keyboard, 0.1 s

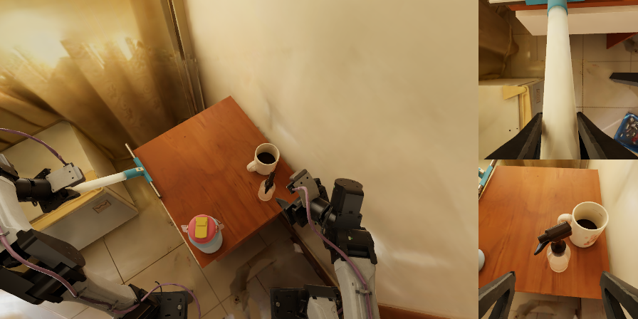R 149 720 211, -50 62 61, 77 0 64, 73. L -470 772 228, 28 93 26, 56 6 -82, 27. Camera 927, 1 92 39, 100 -2 0

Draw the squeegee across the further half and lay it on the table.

L> d11 f2 w6 i2 q1 l2 x27
